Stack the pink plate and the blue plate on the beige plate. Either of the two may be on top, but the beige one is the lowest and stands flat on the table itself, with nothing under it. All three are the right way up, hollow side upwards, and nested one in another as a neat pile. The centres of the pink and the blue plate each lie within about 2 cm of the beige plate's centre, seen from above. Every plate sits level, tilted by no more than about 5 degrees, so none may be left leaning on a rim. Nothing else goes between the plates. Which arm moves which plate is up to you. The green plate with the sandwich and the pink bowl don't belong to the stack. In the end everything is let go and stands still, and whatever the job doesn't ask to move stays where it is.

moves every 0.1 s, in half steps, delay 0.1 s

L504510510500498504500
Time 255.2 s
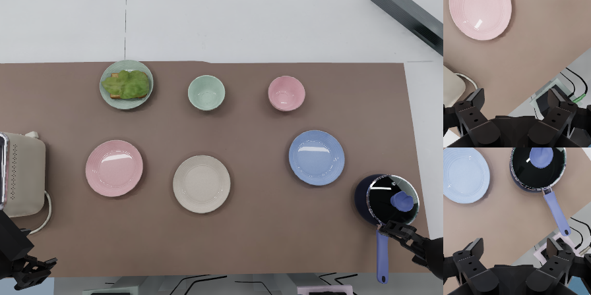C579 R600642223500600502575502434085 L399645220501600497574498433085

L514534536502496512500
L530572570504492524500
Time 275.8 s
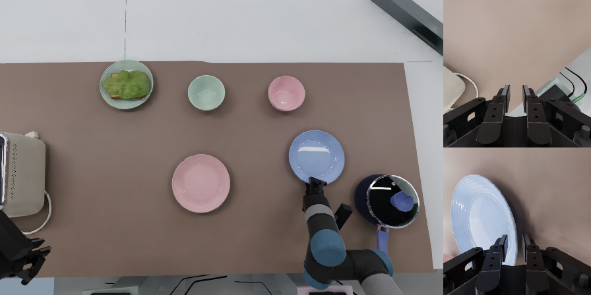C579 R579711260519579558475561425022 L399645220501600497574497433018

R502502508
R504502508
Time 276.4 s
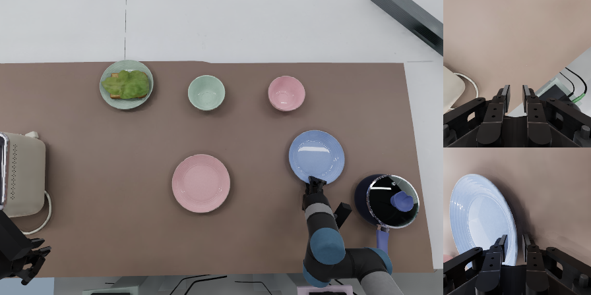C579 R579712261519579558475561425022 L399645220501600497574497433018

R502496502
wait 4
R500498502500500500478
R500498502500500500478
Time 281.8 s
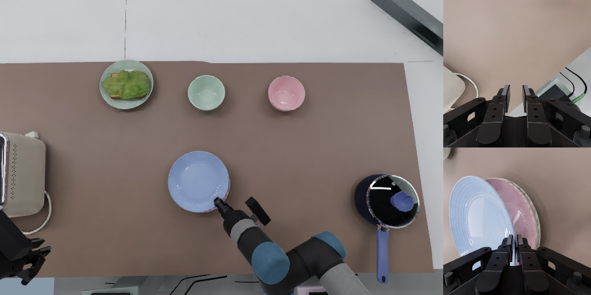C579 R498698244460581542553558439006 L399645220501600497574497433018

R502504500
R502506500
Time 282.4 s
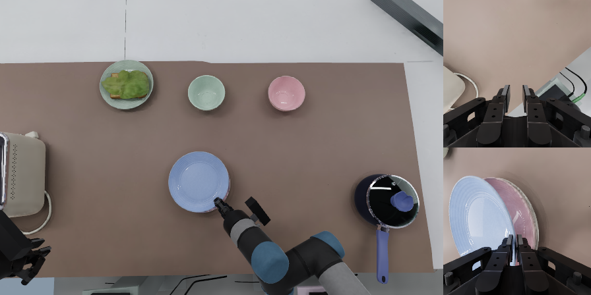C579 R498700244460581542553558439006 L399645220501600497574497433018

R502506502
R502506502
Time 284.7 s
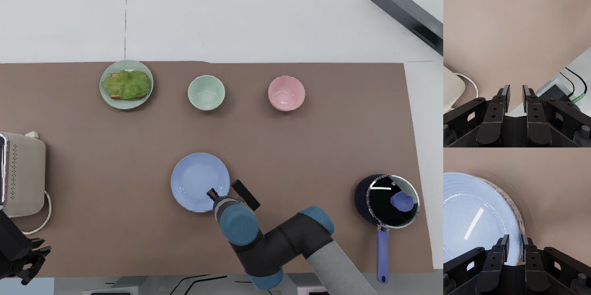C579 R499702243487598511565517426018 L399645220501600497574497433018

R504470492
R506468490
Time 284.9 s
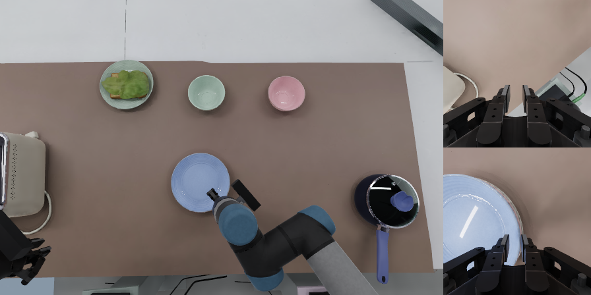C579 R500700242487599511565516426018 L399645220501600497574497433018

R506466490
R504474494
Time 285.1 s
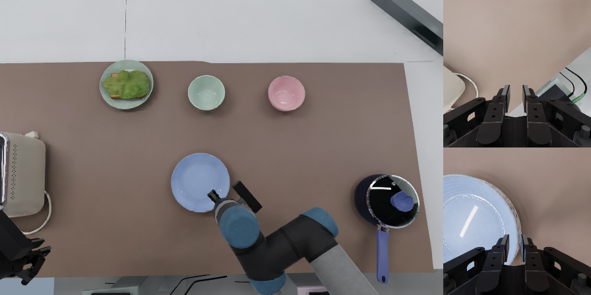C579 R500698241487599511565516426018 L399645220501600497574497433018

R502484498
R500492502
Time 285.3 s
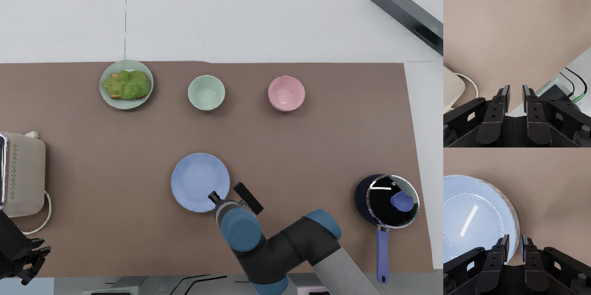C579 R501697241487599511565516426018 L399645220501600497574497433018

R498492502
R498492502
R498492502
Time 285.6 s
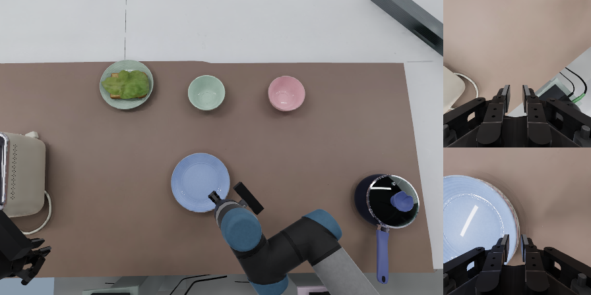C579 R501696241487599511565517426018 L399645220501600497574497433018

R500494500
hold
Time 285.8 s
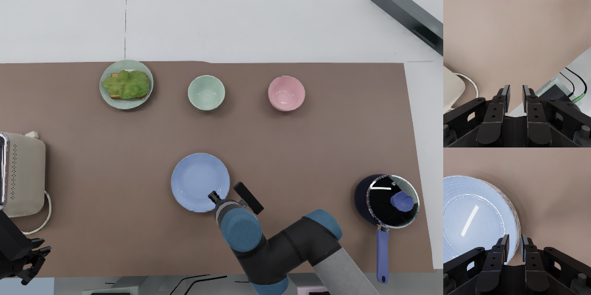C579 R501696241487599511565517426018 L399645220501600497574497433018

hold
hold
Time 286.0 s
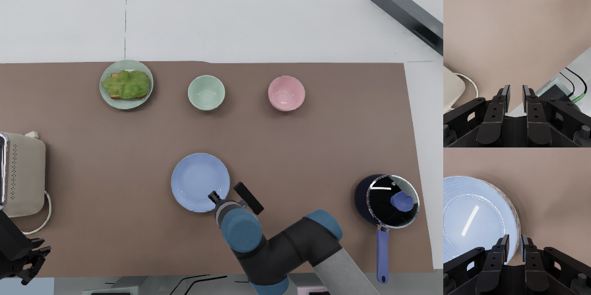C579 R501696241487599511565517426018 L399645220501600497574497433018

hold
R508480492
R528432472
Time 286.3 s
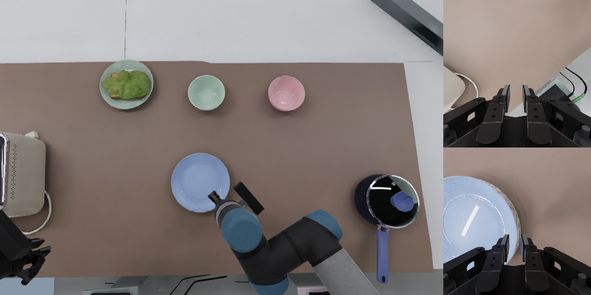C579 R501695241487599511565517426018 L399645220501600497574497433018

R556378446
R574346422
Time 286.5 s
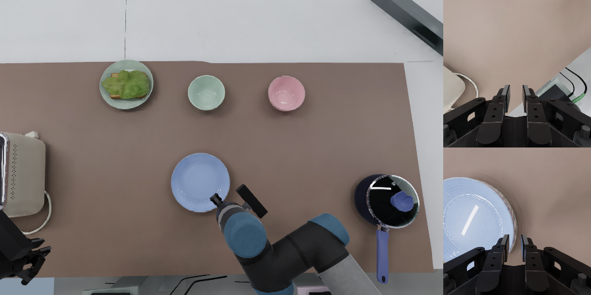C579 R504689238487599511565517426018 L399645220501600497574497433018

R576356416
R556398432
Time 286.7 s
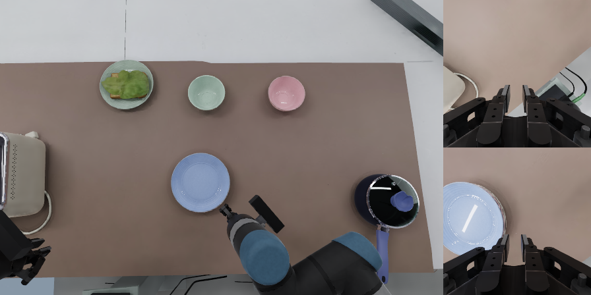C579 R510675231487599511565517426018 L399645220501600497574497433018

R528454466
R506488492
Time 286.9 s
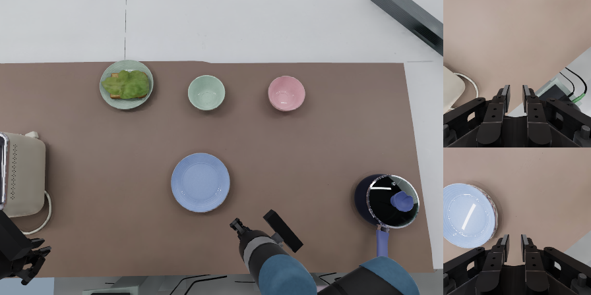C579 R515666225487599512565517426018 L399645220501600497574497433018

hold
hold
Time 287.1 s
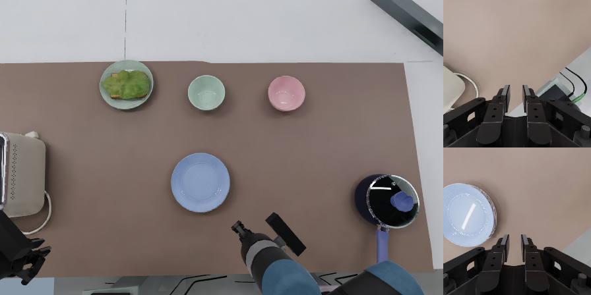C579 R516665224487598512565517426018 L399645220501600497574497433018

hold
hold
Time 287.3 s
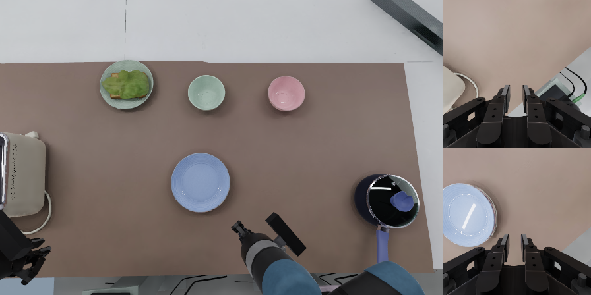C579 R516665224487598512565517426018 L399645220501600497574497433018

hold
hold
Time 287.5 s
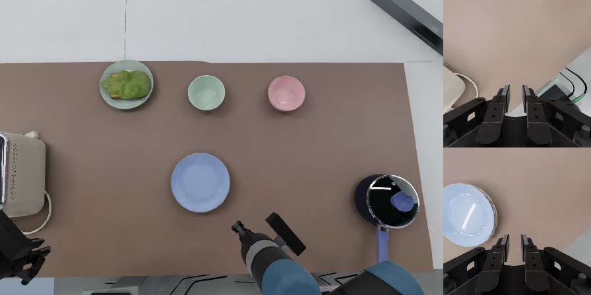C579 R516665224487598512565517426018 L399645220501600497574497433018

hold
hold
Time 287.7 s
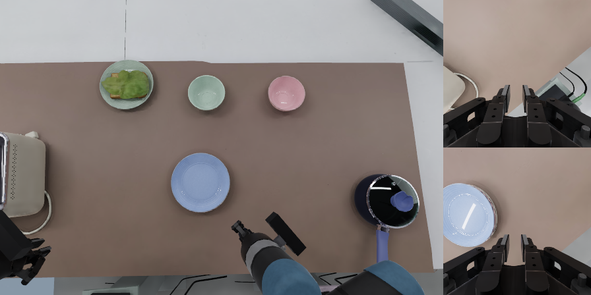C579 R516665224487599512565517426018 L399645220501600497574497433018

hold
hold
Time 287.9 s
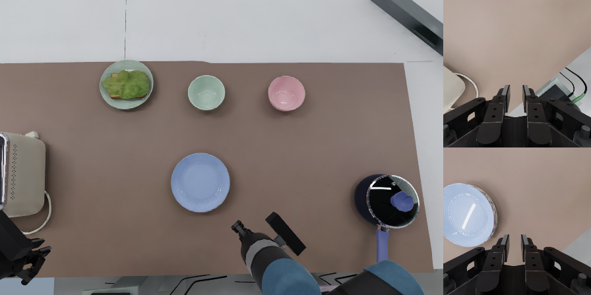C579 R516665224487599512565517426018 L399645220501600497574497433018

hold
hold
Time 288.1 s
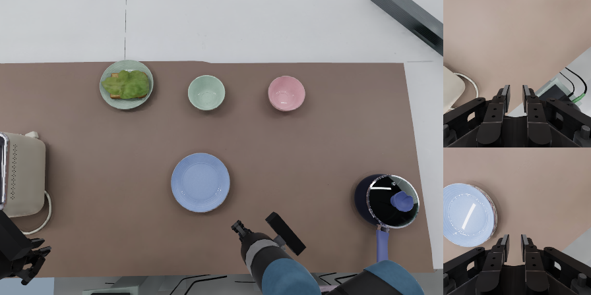C579 R516665224487599512565517426018 L399645220501600497574497433018

hold
hold
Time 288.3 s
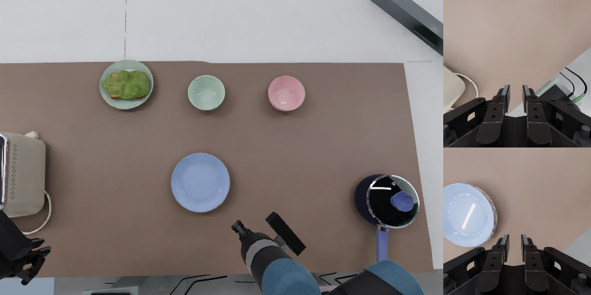C579 R516665224487599512565517426018 L399645220501600497574497433018

done
